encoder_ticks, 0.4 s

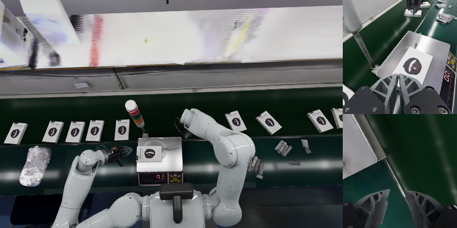R joints -127 86 112 -102 117 38 23, 416 -114 184, 9 -6 -99, 88 -46 11, 31. L joints -9 25 7 -127 -51 27 -59, 293 255 239, 35 -65 -67, -88 -47 0, 0. Camera 50 6 1267, 41 0 -91, -3 -100 -2
601,3029,3317,888,3375,2477,2305,31,1950,2335,2133,600,1462,2350,1377,0

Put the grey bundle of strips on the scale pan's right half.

652,2791,3037,820,3554,2411,2137,32,1950,2335,2133,600,1462,2350,1377,0
